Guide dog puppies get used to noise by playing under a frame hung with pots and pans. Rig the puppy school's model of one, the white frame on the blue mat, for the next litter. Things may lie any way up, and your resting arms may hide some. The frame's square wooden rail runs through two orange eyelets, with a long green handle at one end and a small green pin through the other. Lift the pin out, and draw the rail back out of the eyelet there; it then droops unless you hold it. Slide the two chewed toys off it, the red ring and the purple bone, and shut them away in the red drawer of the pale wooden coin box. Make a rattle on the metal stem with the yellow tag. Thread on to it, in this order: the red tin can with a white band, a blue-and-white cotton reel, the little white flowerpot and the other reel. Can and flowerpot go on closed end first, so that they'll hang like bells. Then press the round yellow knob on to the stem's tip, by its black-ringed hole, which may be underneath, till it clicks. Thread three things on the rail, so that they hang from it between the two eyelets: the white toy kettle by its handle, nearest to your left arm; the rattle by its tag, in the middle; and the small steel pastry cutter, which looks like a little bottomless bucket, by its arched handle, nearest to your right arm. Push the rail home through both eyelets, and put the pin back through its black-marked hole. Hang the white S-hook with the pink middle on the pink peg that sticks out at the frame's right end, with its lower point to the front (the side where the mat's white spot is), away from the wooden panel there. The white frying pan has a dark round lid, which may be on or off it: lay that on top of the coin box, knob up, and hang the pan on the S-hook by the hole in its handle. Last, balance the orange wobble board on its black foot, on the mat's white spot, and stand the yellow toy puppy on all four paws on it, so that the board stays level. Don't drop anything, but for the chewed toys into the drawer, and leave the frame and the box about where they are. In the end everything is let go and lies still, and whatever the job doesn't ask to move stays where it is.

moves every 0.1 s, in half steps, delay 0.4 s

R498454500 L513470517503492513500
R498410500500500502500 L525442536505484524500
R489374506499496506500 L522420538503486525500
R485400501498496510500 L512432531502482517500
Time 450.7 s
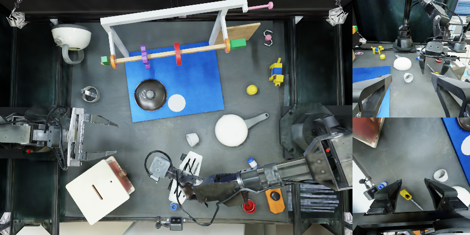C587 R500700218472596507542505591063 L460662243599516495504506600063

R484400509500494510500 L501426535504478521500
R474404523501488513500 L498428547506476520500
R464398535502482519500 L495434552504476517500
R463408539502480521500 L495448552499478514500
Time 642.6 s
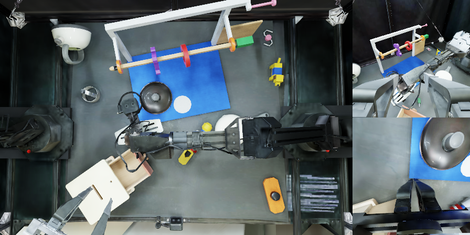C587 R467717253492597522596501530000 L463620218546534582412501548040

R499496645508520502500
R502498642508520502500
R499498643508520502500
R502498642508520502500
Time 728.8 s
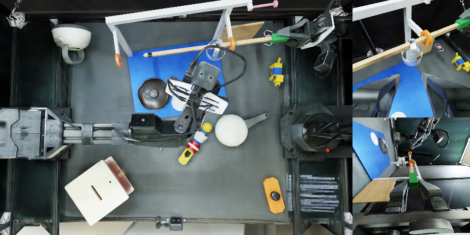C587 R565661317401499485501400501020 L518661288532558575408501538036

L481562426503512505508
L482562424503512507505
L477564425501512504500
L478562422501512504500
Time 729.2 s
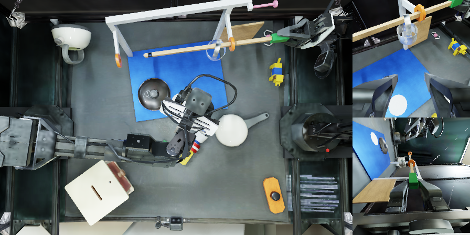C587 R565661317401499485501400501020 L515669275535558573410500543046

L478560424501512504500
L475564425501512504500
L473568427501512504500
L471566426503512505500
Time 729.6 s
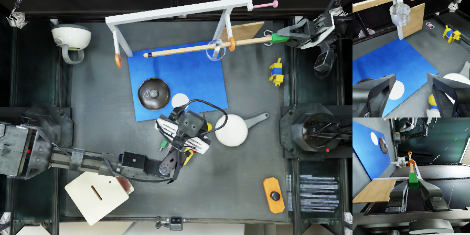C587 R565661317401499485501400501020 L512676263540558571413500549051

L478550450503508505500
L480556451503506507500
L477566446505506507500
L471580436507506508500
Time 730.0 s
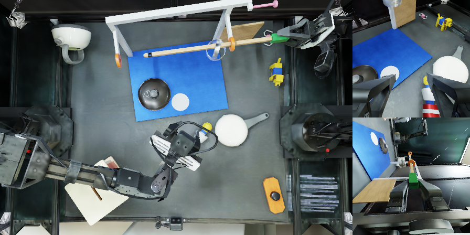C587 R565661317401499485501400501020 L509683251545557569416501554051

L473586425509508506500
L477586427511506506500
L481580437511504505500
L485564458509504506500
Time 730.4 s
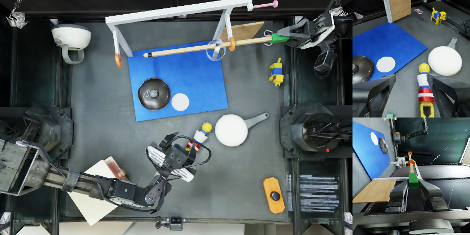C587 R565661317401499485501400501020 L506688242548556568417503556051

L491556467509502504500
L494552470510500502500
L495554468510500502500
L494550470507502504500
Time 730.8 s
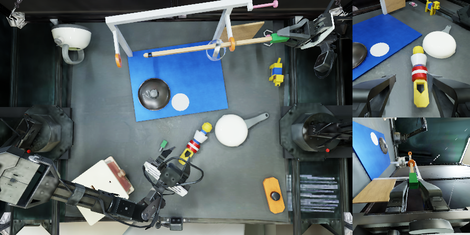C587 R565661317401499485501400501020 L504697231550553568419501558051

L493546476507502504500
L494540482507500504500
L492540482507500504500
L492540482505500503500
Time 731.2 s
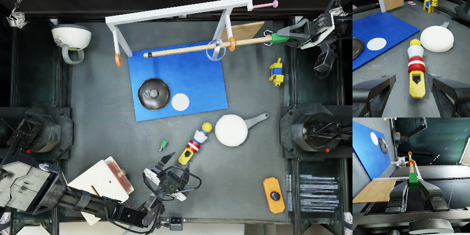C587 R565661317401499485501400501020 L504701227550550570419501558051

L492540482505502503500
L491538486505500503500
L492534490505500505500
L492532492505502505500
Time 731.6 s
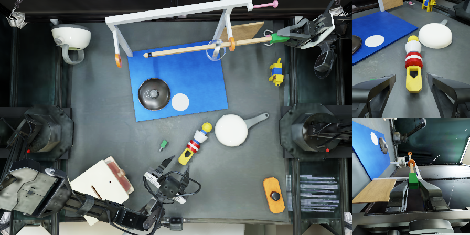C587 R565661317401499485501400501020 L504704225551549571418500558051

L491528494505502505500
L491528494503502505500
L491530496503500505500
L491528496503500505500
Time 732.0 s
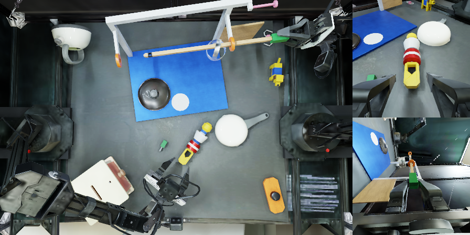C587 R565661317401499485501400501020 L504705223551548572418500558051

L491528496505500505500
L491528496505500505500
L491528496503502505500
L491528496503502507500
L491528496503502507500
L489528495503500505500
L490526498503500505500
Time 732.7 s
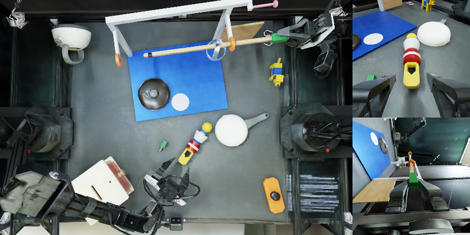C587 R565661317401499485501400501020 L505705223551547572418500558051

L488526497505500507500
L491526496505500507500
L491528496503500505500
L491528496503502505500
L491528496503502507500
L491530496505502507500
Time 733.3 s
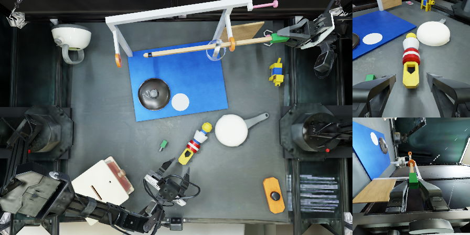C587 R565661317401499485501400501020 L505705223551547572418501558051

L488528497505500505500
L488528497505500505500
L489528495503502507500
L488530497505502507500
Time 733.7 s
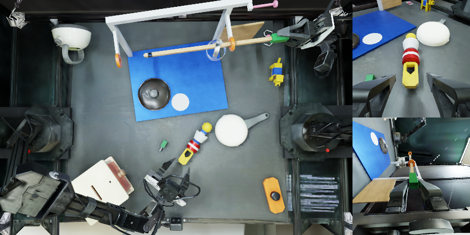C587 R565661317401499485501400501020 L505705223551548572418501558051

L489528495503502507500
L488528497503500505500
L488528497503500505500
L492546510505500507500
L495564521504500509500
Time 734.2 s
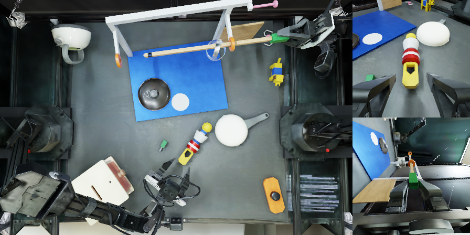C587 R565661317401499485501400501020 L505705223551548571418501558051

L498578530504500509500
L494580536504500509500
L494570529506500510500
L493560523506500510500
L488548516504500509500
L488536510503500507500
